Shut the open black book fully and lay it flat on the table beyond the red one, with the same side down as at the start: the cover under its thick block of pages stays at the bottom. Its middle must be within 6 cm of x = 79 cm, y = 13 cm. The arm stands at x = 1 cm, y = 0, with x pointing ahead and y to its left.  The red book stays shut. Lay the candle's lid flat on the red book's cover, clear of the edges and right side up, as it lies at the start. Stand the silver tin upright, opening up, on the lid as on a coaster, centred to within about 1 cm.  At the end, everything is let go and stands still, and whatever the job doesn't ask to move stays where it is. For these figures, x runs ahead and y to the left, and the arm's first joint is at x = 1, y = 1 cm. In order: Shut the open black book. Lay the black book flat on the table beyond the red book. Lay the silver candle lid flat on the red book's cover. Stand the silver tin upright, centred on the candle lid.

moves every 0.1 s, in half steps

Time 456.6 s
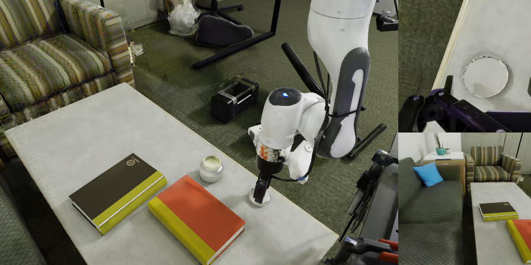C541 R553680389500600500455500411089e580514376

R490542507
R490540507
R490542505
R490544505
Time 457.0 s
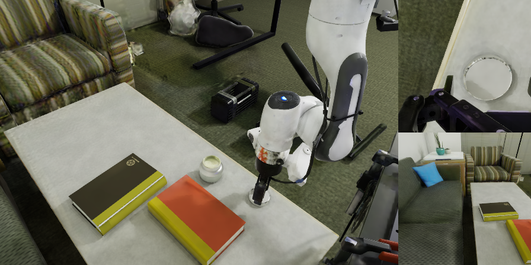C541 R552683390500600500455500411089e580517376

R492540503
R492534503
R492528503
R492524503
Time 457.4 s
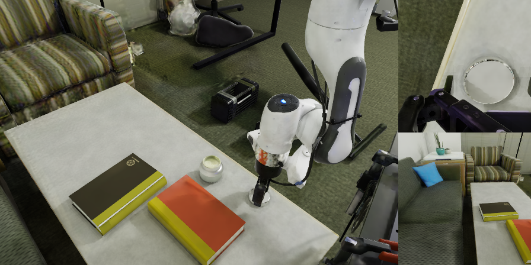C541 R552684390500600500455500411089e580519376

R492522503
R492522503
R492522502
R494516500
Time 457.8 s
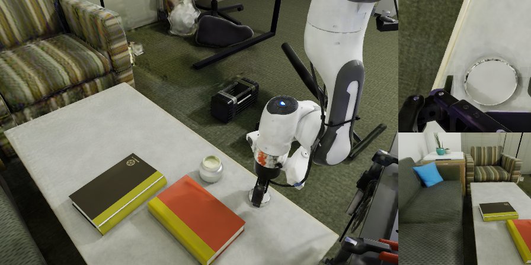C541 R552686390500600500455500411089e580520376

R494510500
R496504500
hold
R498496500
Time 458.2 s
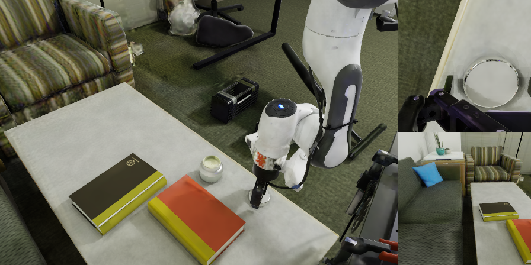C541 R551688390500600501455500411089e580522376

R500494500
R500496498
R500496498
R500496498
R500496498
R502496498
R502496498
R502496498498500500460
R502496500498500500460e510494505
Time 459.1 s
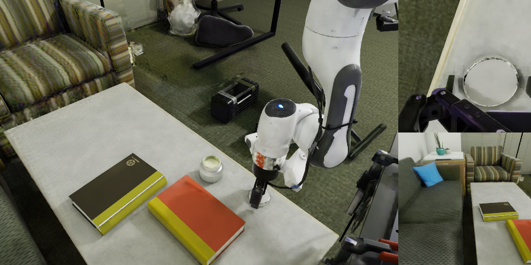C541 R551688390499600500455500411081e580522376

R504496498498500500460
R506496498498500498460
R506496496500500498460
R506496498500500498460
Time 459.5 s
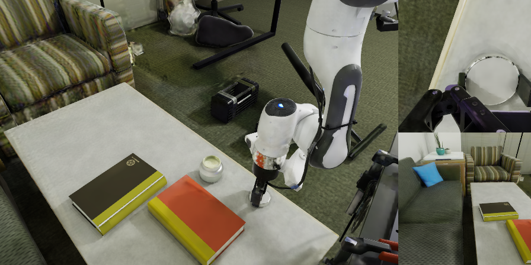C541 R551688390499600500455499411064e580522376

R504496500500500498460e504496502
R502496502500500498460
R502498502
hold
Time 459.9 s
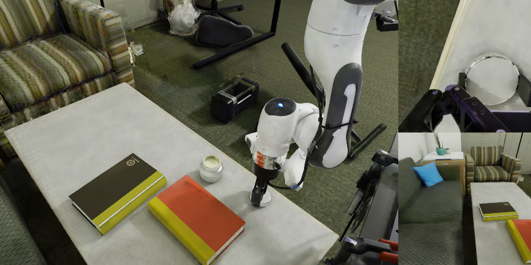C541 R551687390500600500455500411064e581521377

hold
hold
R492456498
R484412495
R467390490
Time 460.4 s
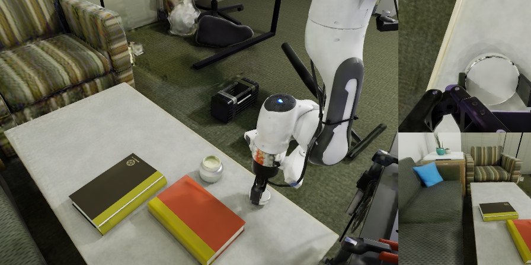C541 R549682390499600499455499411064e581517377

R453380485
R437406474
R428436465
R432466464
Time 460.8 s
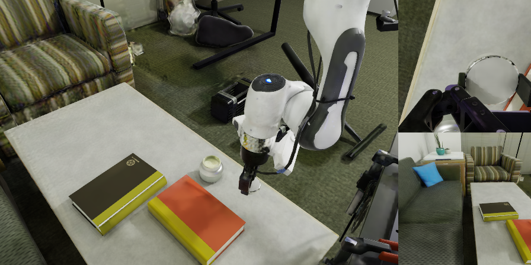C541 R539668387499600500456500410064e580504375

R428488465
R424500467
R414506471e452512473
R433508486
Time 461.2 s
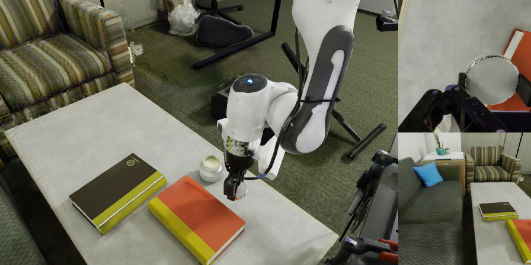C541 R529666380500600498455498410064e576503373

R425510489
R419512489
R407514486
R424516493
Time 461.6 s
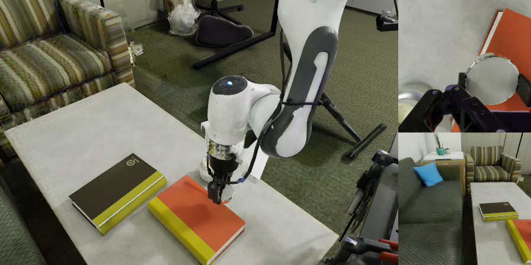C541 R518665376501600499456499410064e572503371

R420524491
R421530489
R419532489
R428532492
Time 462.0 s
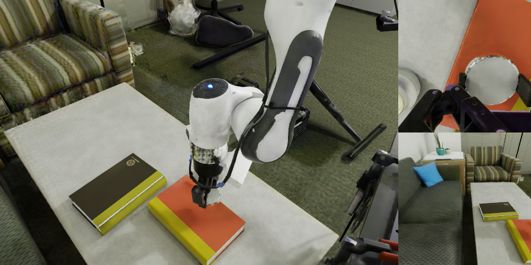C541 R509665373501600499456499410064e569505369

R442544496
R456552501
R466556506
R470556506
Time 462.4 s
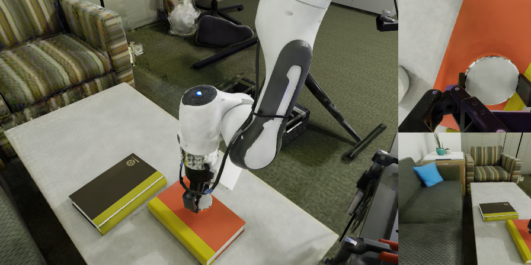C541 R505668372501600499456499410064e567509367

R472552506
R474544506
R476540507
R478540507
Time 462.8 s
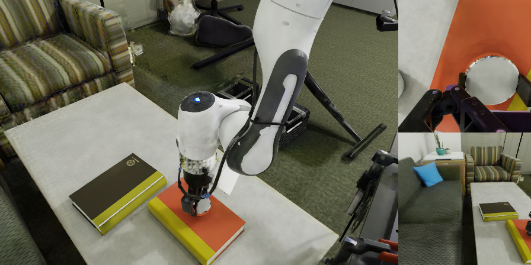C541 R504671372501600499456499410064e566513367

R479540509
R481538509
R482534507
R482530507
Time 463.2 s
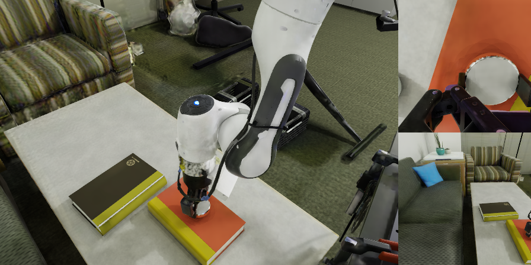C541 R503673372501600499456499410064e566514367

R484526507
R484524507
R484522507
R484522507
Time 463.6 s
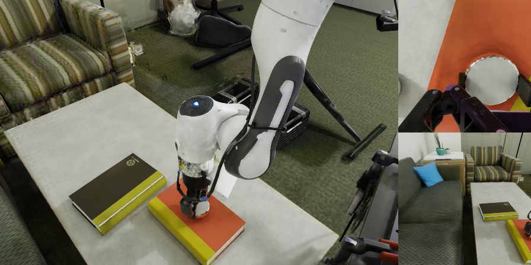C541 R503674372500600499456499410064e565516367

R486522507
R492518507
R498512508
R500504506
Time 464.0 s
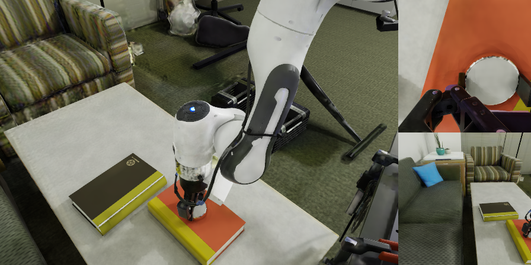C541 R501677372500600500455500411064e564518365

R502498504
R502498502
hold
R502498498
R502498498
R502498498
R502498498
R502498498
R502498498
R502498498
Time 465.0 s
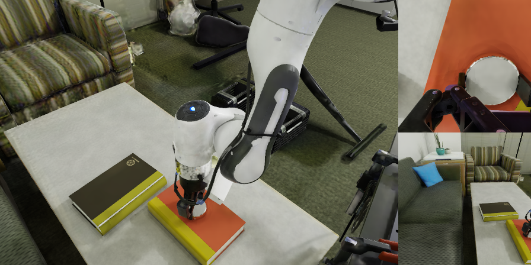C541 R501677373500600500455500411064e564519365

R502498496500500500526
R502498496500500500526
R502496496500500500526
R500496498500500500518
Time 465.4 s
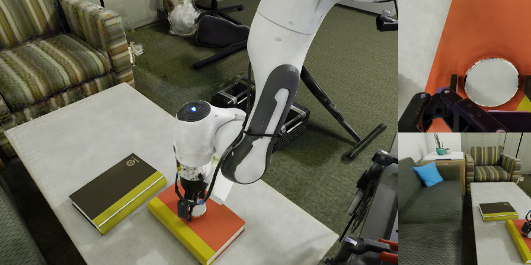C541 R501677373500600500455500411085e564518365

R500496498500500500509
R500496500
R500496500
R500496500
R500496500
R500496500
R500496500
R500496500
R502458506
R505420514
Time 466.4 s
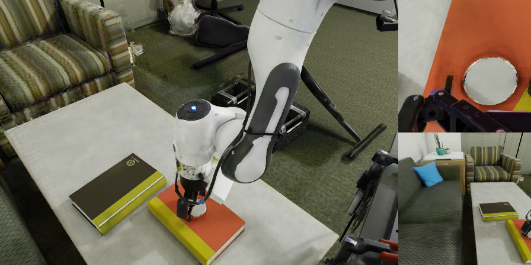C541 R501675373500600500456500410090e564516366

R514414539
R524420562
R532444562
R540468567
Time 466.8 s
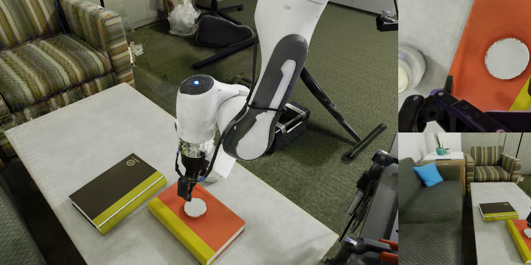C541 R502664382499600502454502411090e568508368

R540486571494498498500
R535496576494498498500
R523500556494498498500
R518500563
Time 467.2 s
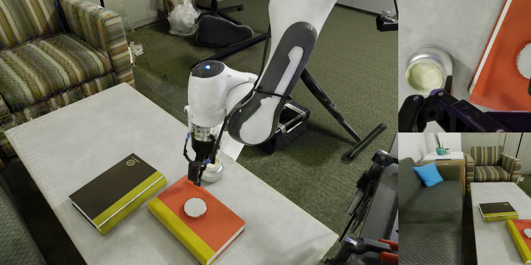C541 R509662392500600502454501411090e574506373

R514502571
R513504579e531524522
R510506567e527526518
R508514561
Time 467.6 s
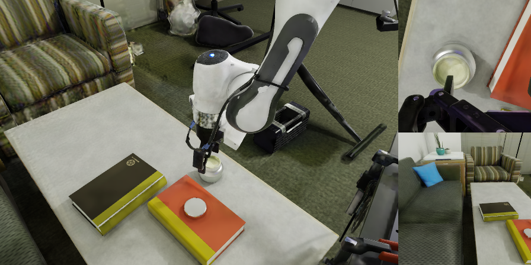C541 R512661402500600502454502411090e578506375

R507520551
R505524546
R503526542
R500526536
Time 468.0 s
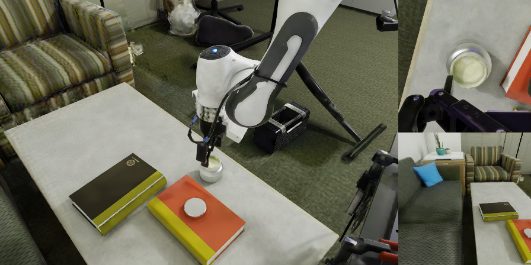C541 R514661408501600502455502411090e580507376

R498524532
R498524528
R498522528
R498522528
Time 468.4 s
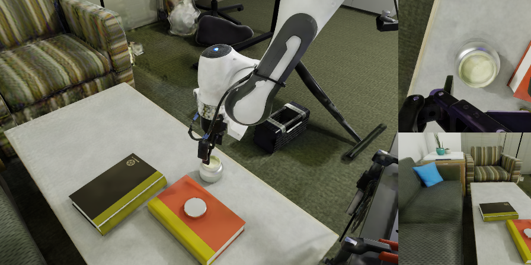C541 R515662411501600502455502411090e581509377

R498522526
R497520522
R495520516
R495518512
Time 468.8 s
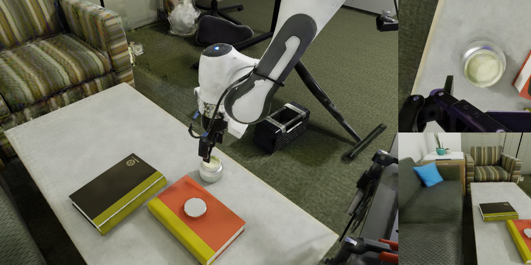C541 R515662413501600502455502411090e582510377

R496518508
R496518508
R496518508
R495516510
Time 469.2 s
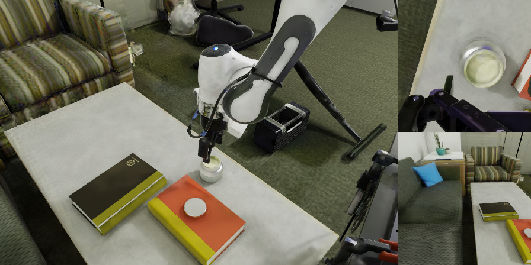C541 R515663414501600501455501411090e582512378

R498512508
R498508506
hold
hold
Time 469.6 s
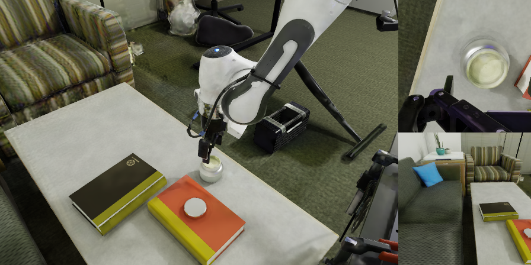C541 R515665415500600499455499411090e584515378

R498494498
R500494498
R502496498
R504496498
R504496498
R504496500
R504496500
R504496500
R502512498
R502526498
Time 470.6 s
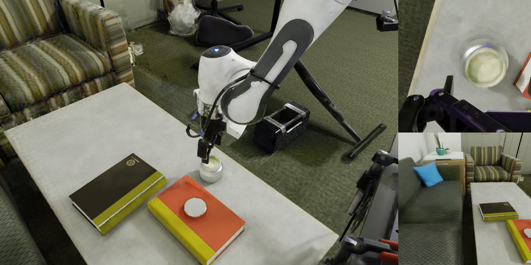C541 R514665414500600499455499411090e583515378

R502536498
R500544500
R496546504
R494540506
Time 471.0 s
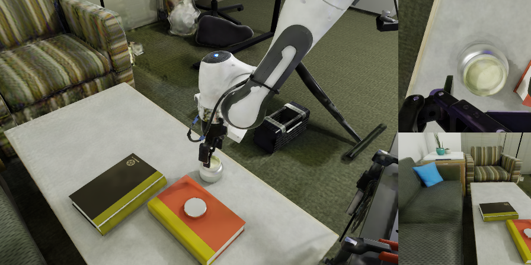C541 R515668413501600499455499411090e583517378

R492538507
R491536509
R491536509
R491536509
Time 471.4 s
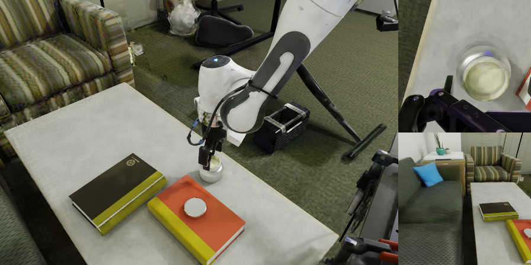C541 R515671413501600499455499411090e582520378

R493530510
R493526510
R493520510
R494518508
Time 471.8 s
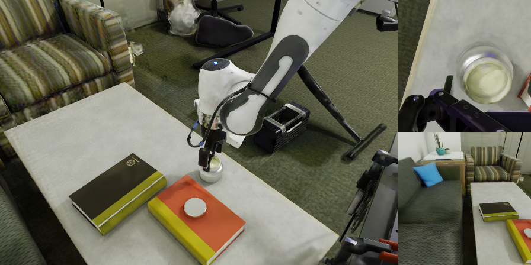C541 R515673413501600499455499411090e582522377

R494516508
R494516506
R494514506
R496512504
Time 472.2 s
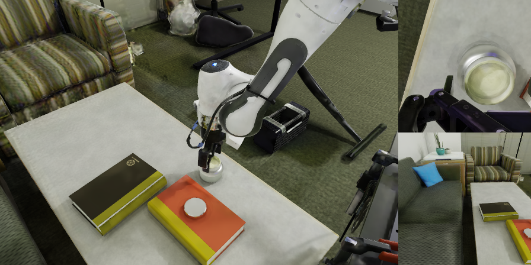C541 R515674414501600499455500411090e582523377

R496506504
R498502502
hold
hold
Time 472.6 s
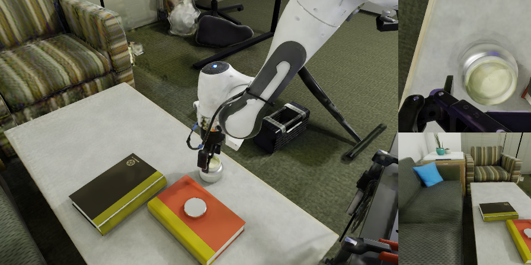C541 R514675414500600500455500411090e582524377

hold
hold
hold
R502498498500500500460
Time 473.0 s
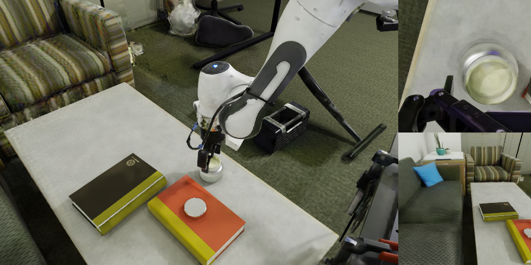C541 R514675414500600500455500411088e582524377

R502498498500500500460
R502498498500500500460
R502498498500500500460
R502498498500500500460
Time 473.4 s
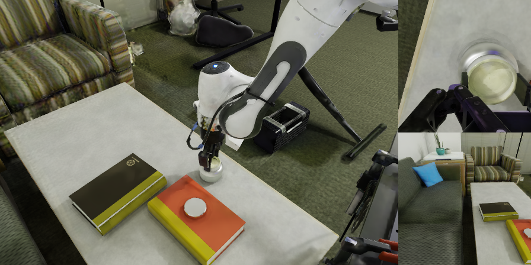C541 R514675414500600500455500411058e582524377

R502498498500500500460
R502498498500500500460
R502498498500500500460
hold
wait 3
